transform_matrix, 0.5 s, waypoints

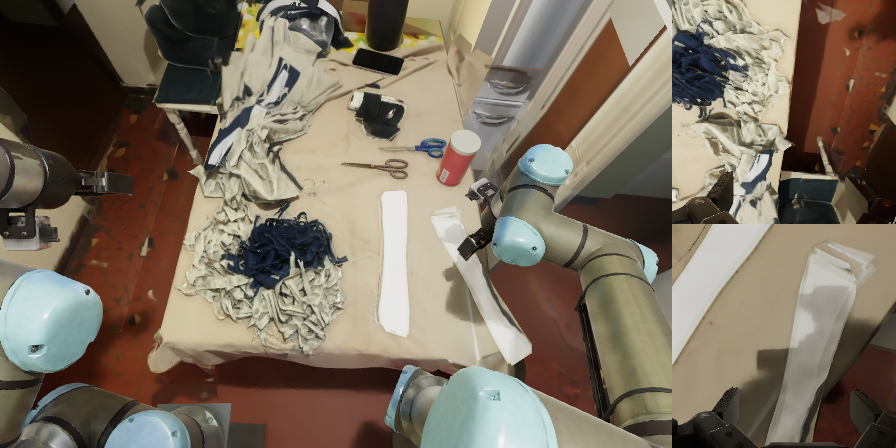R 398 -345 140, 0 0 -100, 53 -85 0, 87. L 371 370 421, 49 1 -87, -1 100 1, 87. Camera 30 8 931, 48 -2 -88, -1 -100 2
right matrix: 0.849 0.528 -0.001 0.398 0.528 -0.849 -0.001 -0.345 -0.001 0.000 -1.000 0.140; gripper: 0.087
left matrix: -0.873 -0.008 0.488 0.371 -0.001 1.000 0.014 0.370 -0.488 0.012 -0.873 0.421; gripper: 0.087

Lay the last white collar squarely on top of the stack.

right matrix: 0.943 0.332 0.002 0.406 0.332 -0.943 0.002 -0.376 0.002 -0.001 -1.000 0.147; gripper: 0.088
